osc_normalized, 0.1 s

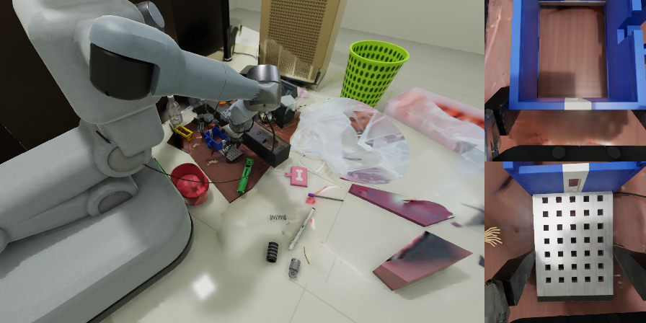R 410 52 21, -1 23 -97, 100 8 1, 82. L 401 211 18, 3 -54 -84, -100 -6 1, 88. Camera -97 -660 893, 43 53 -74, 77 -63 0

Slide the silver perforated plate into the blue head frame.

[0.000, 0.003, 0.000, 0.000, 0.000, 0.000, -0.10, 0.003, 0.006, 0.004, 0.000, 0.000, 0.000, 0.07]
